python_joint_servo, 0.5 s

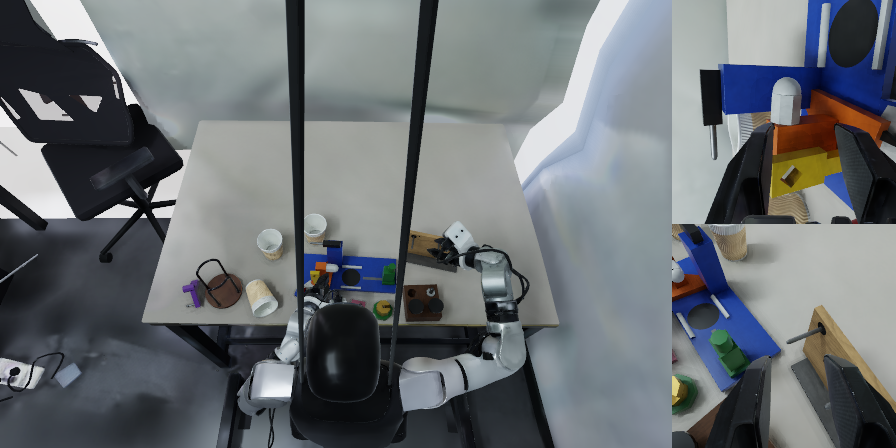R joints -40 -75 7 6 43 43 58, 341 -217 190, 55 62 -56, 77 -64 4, 26. L joints -6 24 -33 -38 74 30 -48, 286 54 78, 85 -29 -44, -46 -2 -89, 35. Camera -117 3 1061, 51 3 -86, 3 -100 -2
right.servo_j([-0.700, -1.310, 0.127, 0.098, 0.747, 0.749, 1.013])
right.gripper.move(0.026)
left.servo_j([-0.096, 0.416, -0.570, -0.666, 1.288, 0.522, -0.839])
left.gripper.move(0.035)

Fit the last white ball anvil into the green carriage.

right.servo_j([-0.917, -1.333, 0.405, 0.132, 0.547, 0.826, 1.177])
right.gripper.move(0.028)
left.servo_j([0.164, 0.560, -0.323, -0.976, 0.972, 0.558, -0.792])
left.gripper.move(0.036)
